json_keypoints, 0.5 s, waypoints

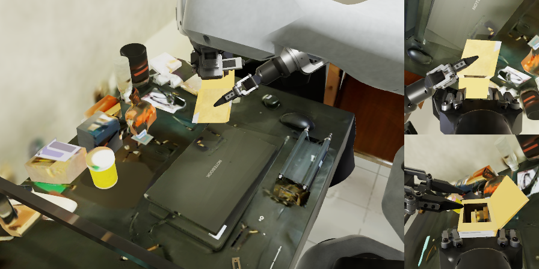R 497 -17 129, 60 63 -49, 26 -73 -63, 64. L 517 -27 205, 20 -51 -83, 87 49 -9, 49. Camera 159 675 771, 35 -63 -70, -87 -49 0
{"right": {"points": [424.4, -92.9, 187.2, 486.1, 13.6, 155.3, 507.9, -48.2, 102.3]}, "left": {"points": [493.2, 34.9, 305.0, 547.3, -10.1, 201.9, 487.6, -43.5, 208.0]}}

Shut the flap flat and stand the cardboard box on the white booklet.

{"right": {"points": [421.2, -87.5, 189.7, 493.5, -5.4, 135.8, 508.0, -42.0, 117.2]}, "left": {"points": [493.4, -0.5, 334.5, 546.3, -15.4, 222.5, 504.9, -69.1, 231.0]}}
